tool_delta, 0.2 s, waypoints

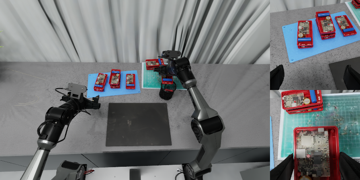R 190 656 563, -2 83 56, 100 4 -1, 60. L -210 633 388, 18 58 79, 97 1 -23, 86. Camera 821, 2 83 56, 100 -2 0

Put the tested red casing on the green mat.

R535536491500507501489 L514503488499505499499
